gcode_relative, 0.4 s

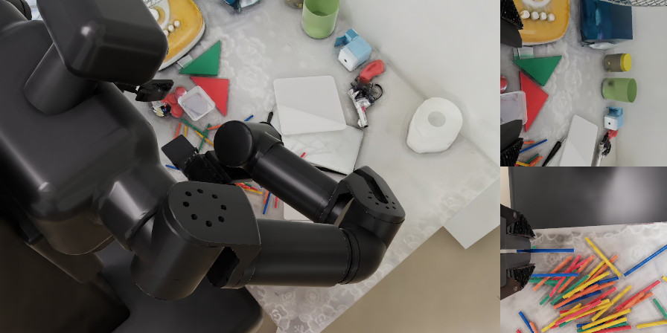R 133 -101 58, -1 0 -100, 100 -7 -1, 4. L 265 215 138, 80 -15 -58, -16 -99 3, 82. Camera -55 -411 1307, 24 27 -93, 74 -67 0

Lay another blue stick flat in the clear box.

T1 G91 G1 X50.2 Y-58.9 Z6.8 A-0.1 B-0.2 C18.4 S0.0
